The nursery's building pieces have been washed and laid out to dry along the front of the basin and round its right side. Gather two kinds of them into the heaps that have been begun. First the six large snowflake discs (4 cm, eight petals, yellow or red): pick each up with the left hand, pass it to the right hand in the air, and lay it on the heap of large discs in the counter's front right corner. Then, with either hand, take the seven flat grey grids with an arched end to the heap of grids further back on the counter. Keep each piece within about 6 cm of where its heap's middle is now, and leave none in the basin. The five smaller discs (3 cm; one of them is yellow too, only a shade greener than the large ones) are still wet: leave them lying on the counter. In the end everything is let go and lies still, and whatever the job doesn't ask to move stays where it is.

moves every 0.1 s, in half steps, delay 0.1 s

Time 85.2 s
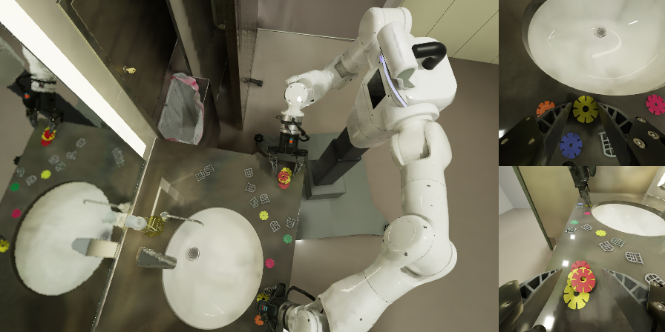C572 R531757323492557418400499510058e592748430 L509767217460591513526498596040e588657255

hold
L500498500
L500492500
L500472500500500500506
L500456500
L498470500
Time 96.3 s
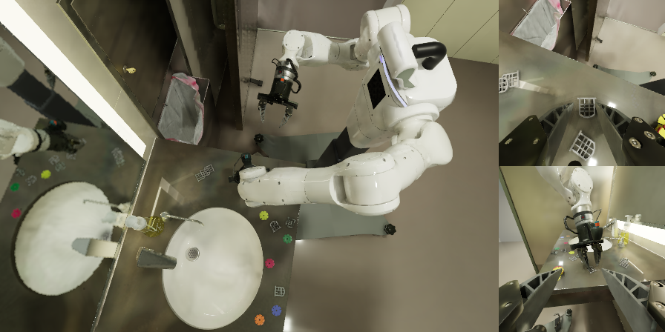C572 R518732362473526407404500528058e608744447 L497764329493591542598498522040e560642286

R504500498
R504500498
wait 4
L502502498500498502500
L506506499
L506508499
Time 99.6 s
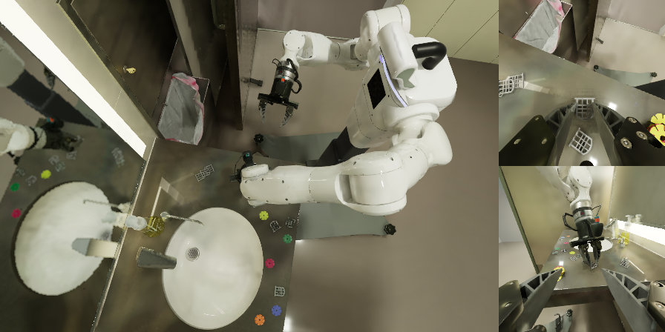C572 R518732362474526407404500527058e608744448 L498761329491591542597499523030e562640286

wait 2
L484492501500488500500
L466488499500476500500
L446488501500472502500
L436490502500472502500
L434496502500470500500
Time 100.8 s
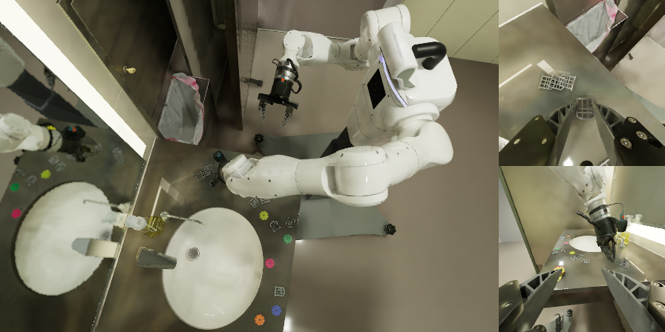C572 R518732362474526407404500527058e608744448 L471759329473591532574498568030e555645292

L458498500500482502500
L462500501500486502500
L458506500500482500500
L458504502500482500500
L474502500500490500500
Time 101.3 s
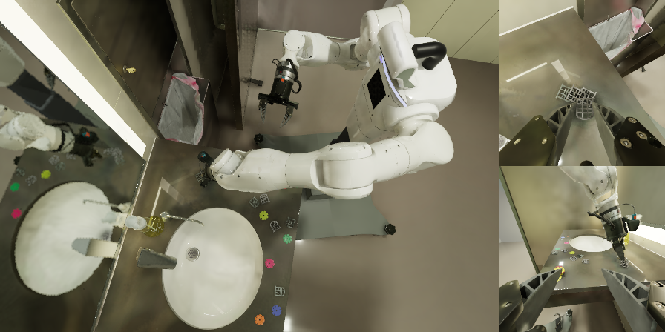C572 R518732362474526407404500527058e608744448 L460760329468591527560498580030e551649296

L480506500500492502500
L484512501502490502500
L488514503500492500500
L488510501500494500500
L486508503500494500500
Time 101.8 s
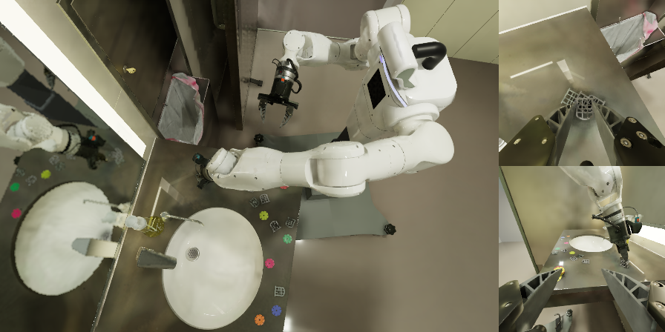C572 R518732362474526407404500527058e608744448 L457762329466591525555498583030e549652297

L486510501500494500500
L488510503500494500500
L490506501
L494502501
hold
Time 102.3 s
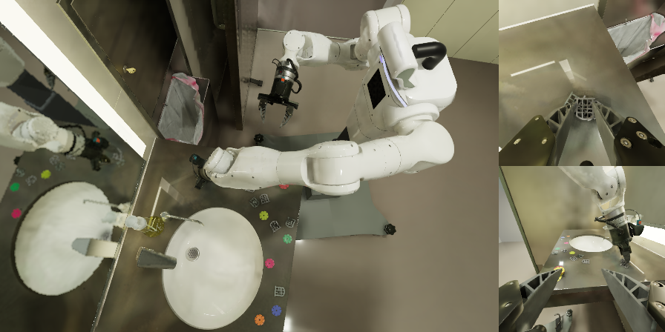C572 R518732362474526407404500527058e608744448 L454765329465591523551498586030e547655299

hold
hold
L500500502500498500514
L500500502500498500511
L502496502500500500507
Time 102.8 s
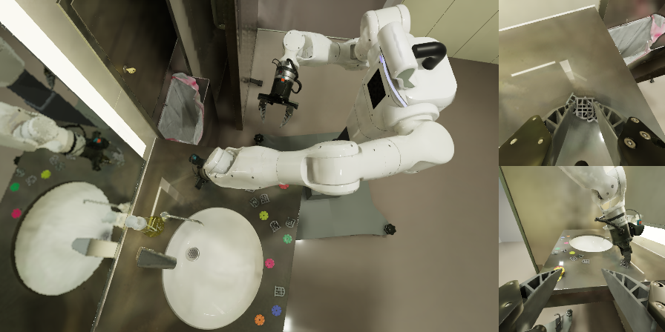C572 R518732362474526407404500527058e608744448 L454765329465591523551498586040e548655299

L500494500
L508484497500498500500
L515476493500494502500
L531476487500492502500
L549482486500494500500
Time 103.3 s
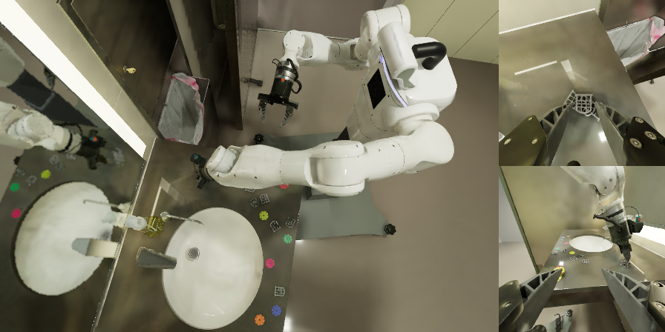C572 R518732362474526407404500527058e608744448 L457761328463590522548498588041e551650296

L562490483500494498500
L566496482500494500500
L568500480500492500500
L570502480500492498500
L568502482500494498500
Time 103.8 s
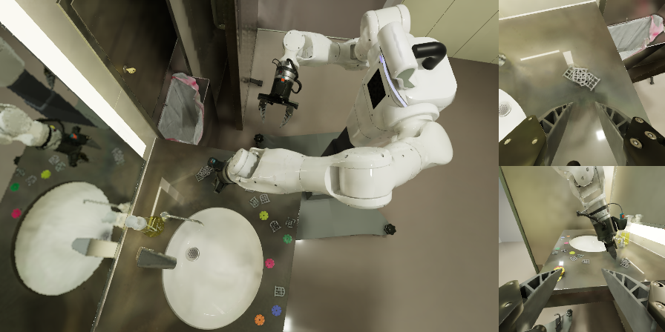C572 R518732362474526407404500527058e608744448 L473759323462590520543498590041e560641288

L568502482500492500500
L568502480500492500500
L570502480500494498500
L541500488
L533502491500496500500
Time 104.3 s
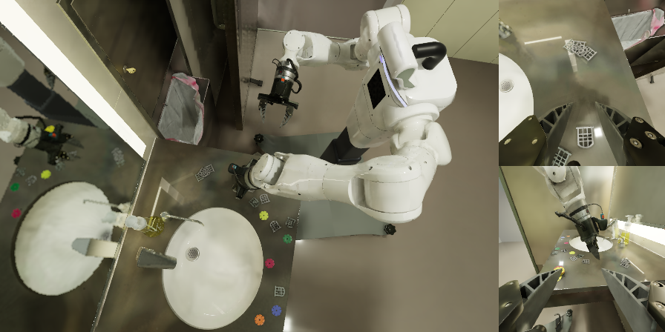C572 R518732362474526407404500527058e608744448 L488760319462591518538498592041e568636282

L535502487500494502500
L541506488
L527504492
L517508493500496500500
L515510493
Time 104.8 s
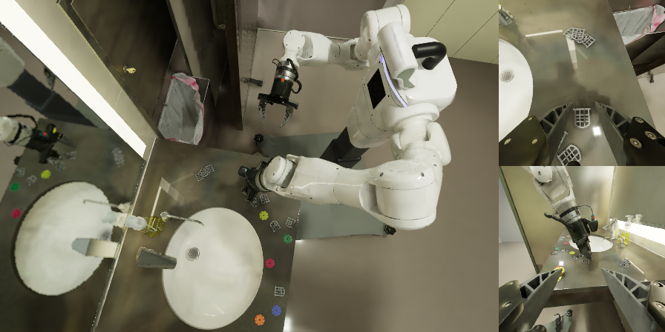C572 R518732362474526407404500527058e608744448 L495761316461590517535498593041e573635279

L517512493
L513510493
L511508493
L510508495500496500500
L510510495
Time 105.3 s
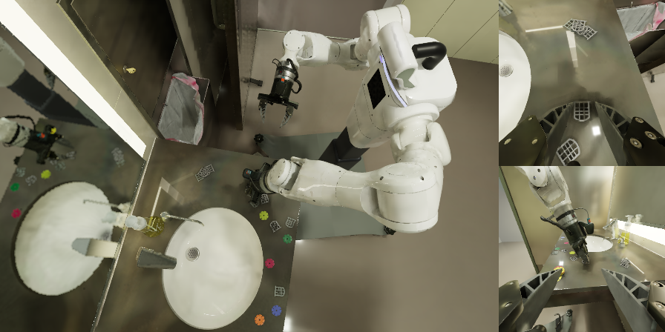C572 R518732362474526407404500527058e608744448 L498763316461590517535498594041e573635277

L510508495
L507506495
hold
hold
hold
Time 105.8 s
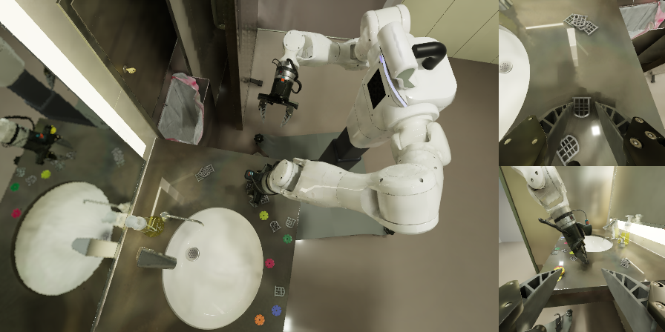C572 R518732362474526407404500527058e608744448 L500764315461590516534498594041e573636277

L499502494
L499506492
L499508492
L499510494498500500500
L498508496
L498504498
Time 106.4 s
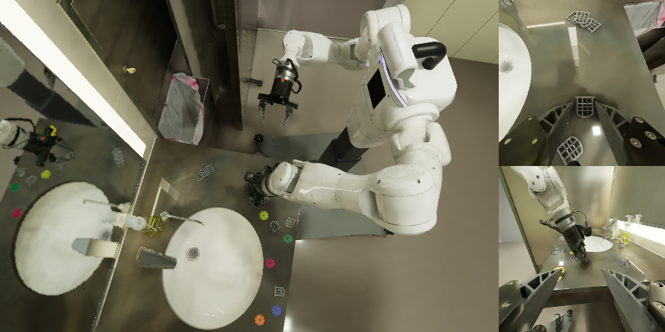C572 R518732362474526407404500527058e608744448 L500766314461591516533498594041e573636277

L498502500
L498504500
L498504500
L498504500
L500504498
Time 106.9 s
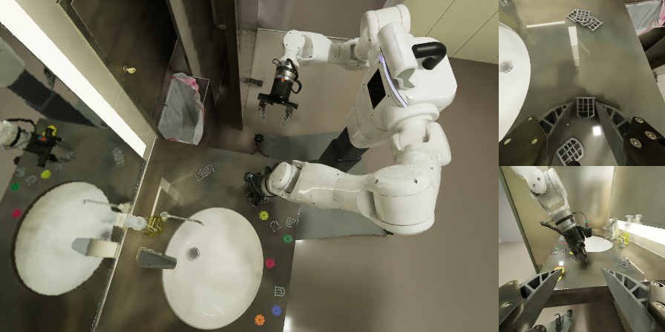C572 R518732362474526407404500527058e608744448 L499767314460590516533499594041e572637277

L500500500
hold
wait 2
L500502500500500500484
L500502500500500500484
L500502498500500500491
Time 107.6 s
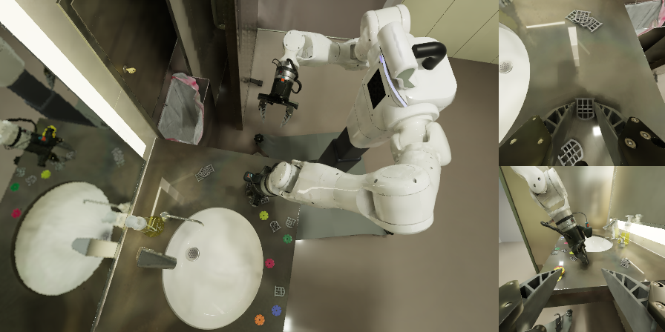C572 R518732362474526407404500527058e608744448 L499767314460590516534499594030e572636277

L500502498500500500495
L500498498500500500495
L502492498
L502472500500500500505
L500456504
L496468504
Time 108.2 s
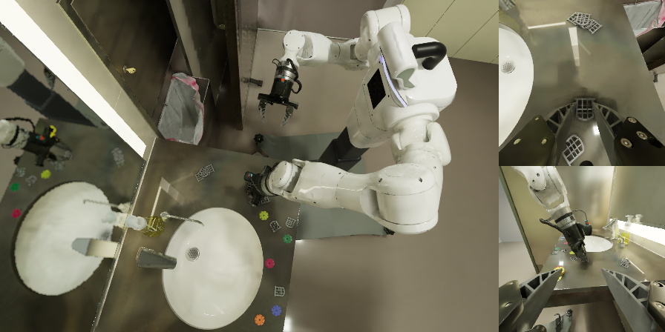C572 R518732362474526407404500527058e608744448 L499764313461591515534499594030e573635277

L498488502
hold
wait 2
L485494507502502500500
L471490511502504500500
L452490516500506502500
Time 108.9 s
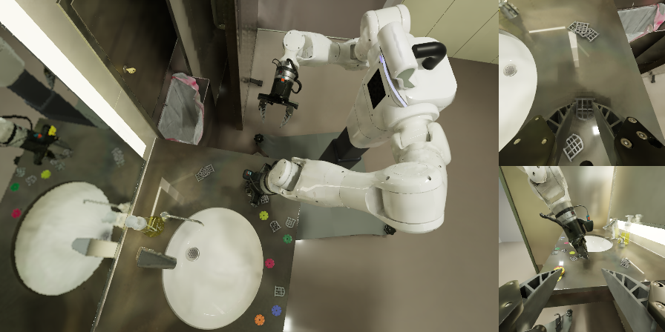C572 R518732362474526407404500527058e608744448 L497760314461591516535498594030e574634278

L444492519500506500500
L440496521500506500500
L434496518500506502500
L436498520500508502500
L434498520500508502500
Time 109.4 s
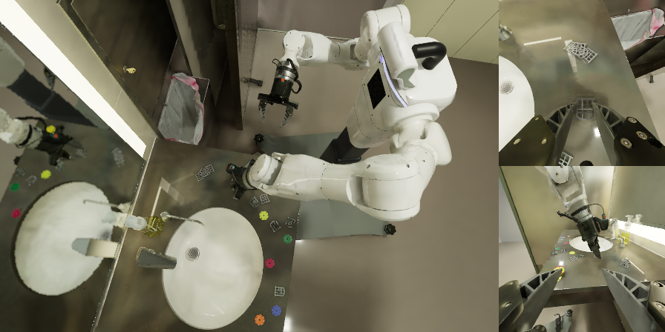C572 R518732362474526407404500527058e608744448 L482759320462590519541498591030e565637284

L436498520500506500500
L436498518500506500500
L434496520500508502500
L434498518500506502500
L459498510
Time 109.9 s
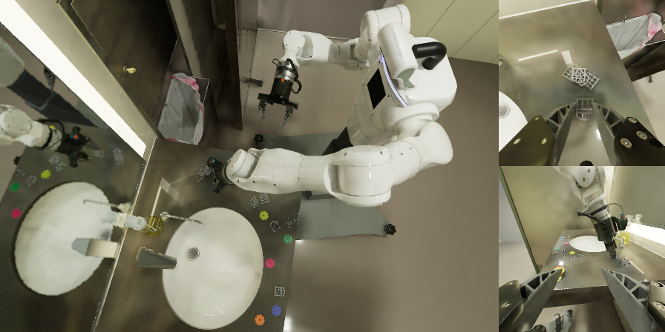C572 R518732362474526407404500527058e608744448 L468759324463591521546498589030e557643291

L465500509500504502500
L465504513
L463504515500504500500
L475502508
L480506504
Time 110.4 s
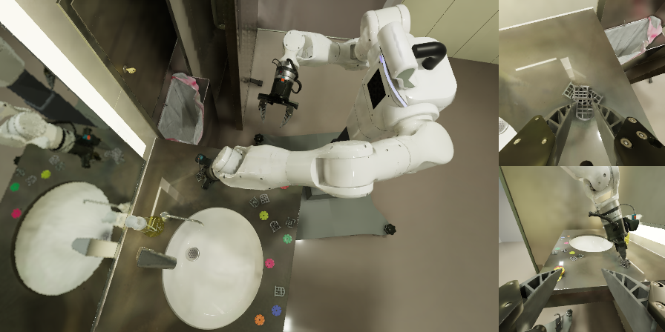C572 R518732362474526407404500527058e608744448 L460760327464591522549498587030e551648296

L484510505
L487512507500504500500
L488510505
L488510505
L488508505
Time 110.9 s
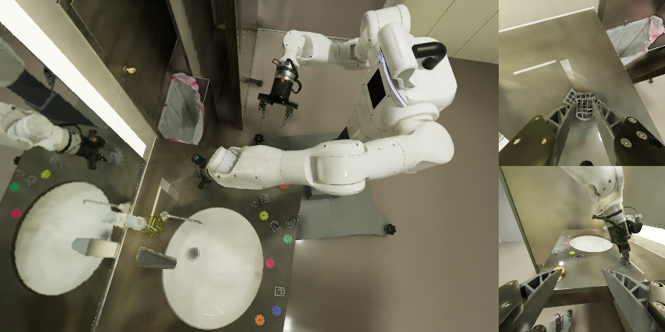C572 R518732362474526407404500527058e608744448 L456762328464591523550498587030e549652298

L487508507
L491506505
L496502502
hold
hold
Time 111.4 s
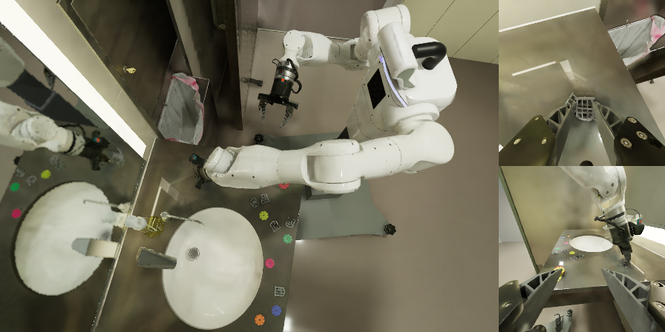C572 R518732362474526407404500527058e608744448 L454764329464591523550498587030e547654299

hold
hold
L500500502500502500514
L500500502500502500512
L500498502500500500508
L500494500
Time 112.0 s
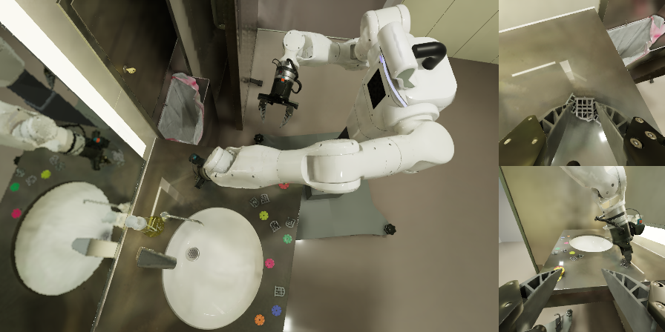C572 R518732362474526407404500527058e608744448 L454764329464591523550498586041e548654299

L510486497500494500500
L519478492500486502500
L535480485500482500500
L550486482502482500500
L560492479502482500500
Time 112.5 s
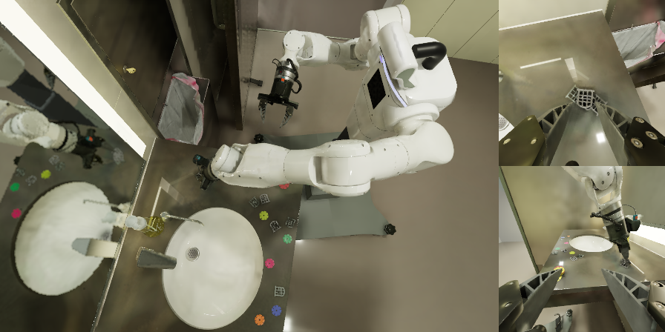C572 R518732362474526407404500527058e608744448 L460760326461590518539498592042e552647295

L566500476500480498500
L566502476500480498500
L566500476500480498500
L567500474500480500500
L566500476500480500500
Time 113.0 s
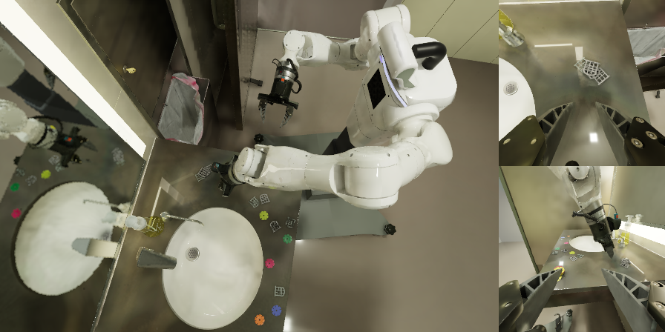C572 R518732362474526407404500527058e608744448 L476759319458590511521498598042e562639288

L569502474500478498500
L567502474500478498500
L565502474500480500500
L565500474500480500500
L567500474500478498500
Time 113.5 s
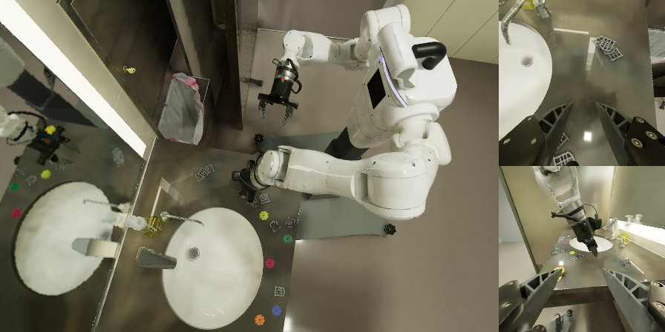C572 R518732362474526407404500527058e608744448 L492760312457590502501498600042e570634282

L564500476500480500500
L539500487500490500500
L535504487500490498500e520506474
L536502483500488500500e525510468
L537504487502490500500
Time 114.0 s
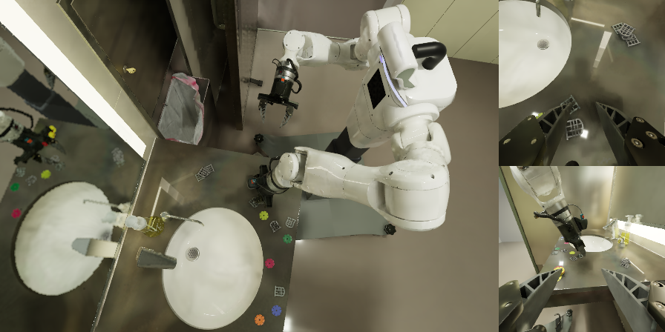C572 R518732362474526407404500527058e608744448 L504760307458591496487498599042e576633277

L523502492500494500500
L517508493500494500500
L515510493500494502500e506514482
L517514493500494500500e506518478
L514512499
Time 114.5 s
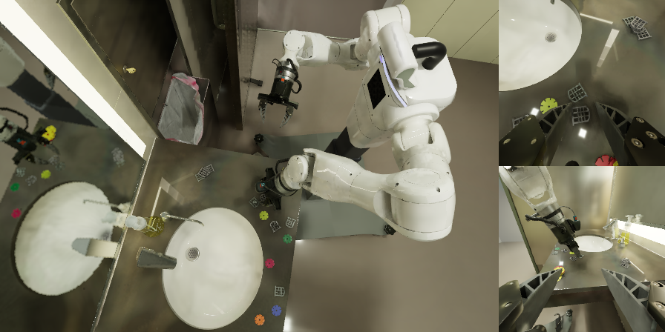C572 R518732362474526407404500527058e608744448 L509762304458591493481499598042e579634273

L510508497502496500500
L510510495
L510510495500496500500
L510508495
L506504497e503514486
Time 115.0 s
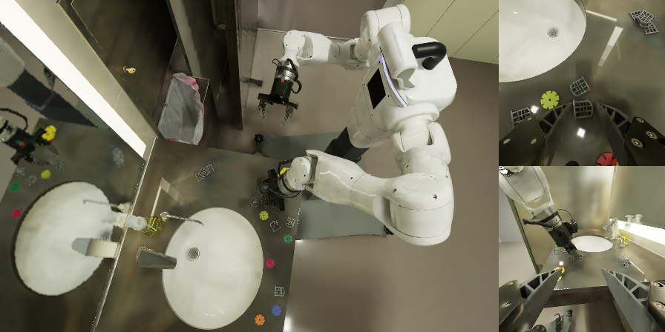C572 R518732362474526407404500527058e608744448 L511764304458591493479498598042e579636272

Le503512486
hold
hold
hold
L500506502
L500512502500498500500
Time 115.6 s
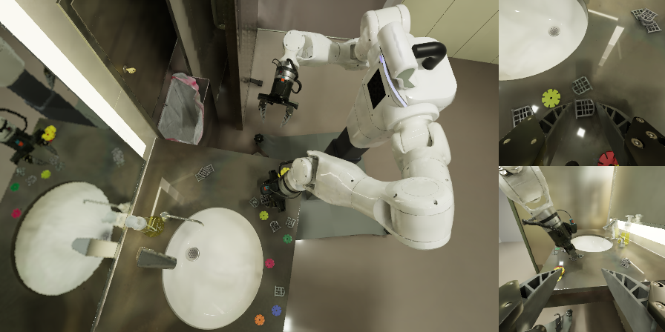C572 R518732362474526407404500527058e608744448 L512765303458591493479498598042e580638270

L500510502
L500506500
L498504498
L498504498e501512490
L496504500e501514488
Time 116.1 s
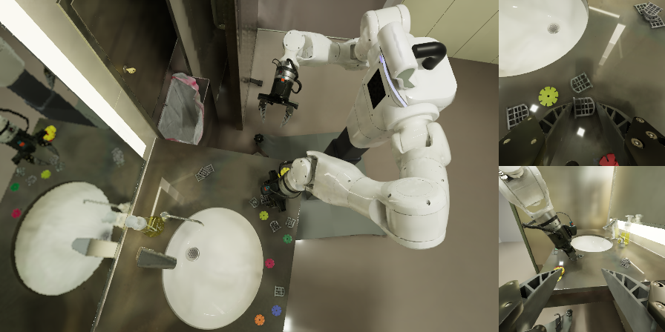C572 R518732362474526407404500527058e608744448 L512767304458591492478498598042e578639270

hold
L500500500
L500500500
hold
hold
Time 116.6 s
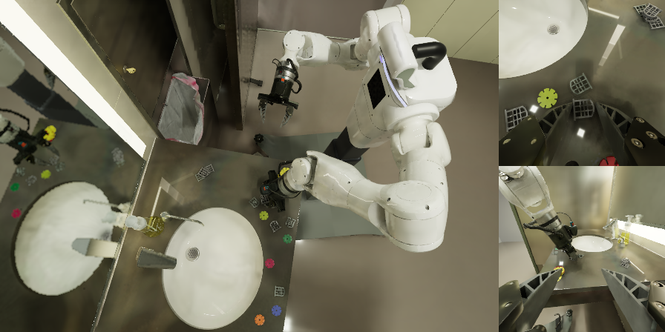C572 R518732362474526407404500527058e608744448 L512767304458590492478498598042e578640269

L500502500500500500487
L500502500500500500487
L500502500500500500492
hold
L502496502
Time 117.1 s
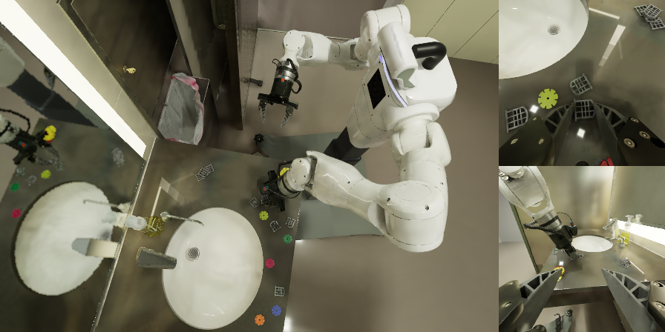C572 R518732362474526407404500527058e608744448 L512767304458590492478498597034e578640269

L502492502
L500472500500500500506
L498456500
L496468500
L496488500e511504491
L500498500e505506492
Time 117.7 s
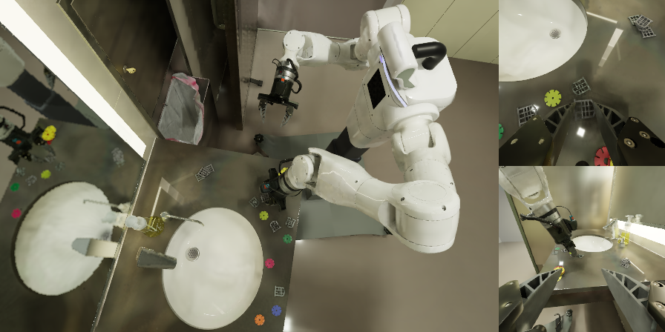C572 R518732362474526407404500527058e608744448 L512761304458591492478498597034e582638268

hold
hold
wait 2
L483494507500508502500
L469488513500516500500
L452490518500518500500
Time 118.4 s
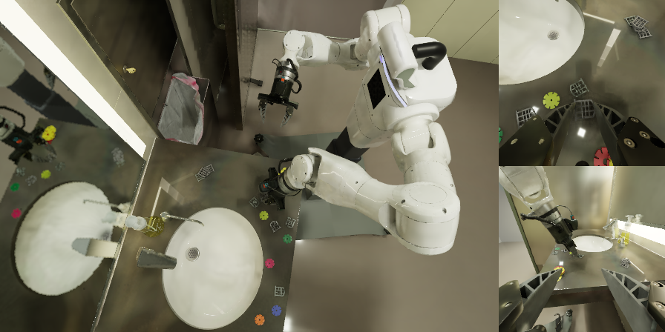C572 R518732362474526407404500527058e608744448 L509760305458591495484498599034e581638269

L442494521500518502500
L440498523500520500500
L440498523500520500500
L436498522500520502500
L438500524500520500500
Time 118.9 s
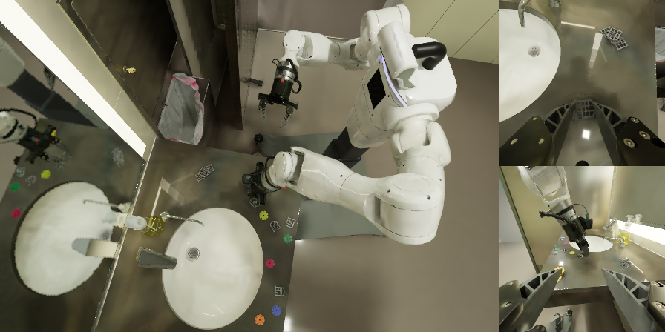C572 R518732362474526407404500527058e608744448 L494759312457590503503498600034e574639274

L438498522500520500500
L436498522500522502500
L436498522500522502500
L438500522500520500500
L436498522500520500500
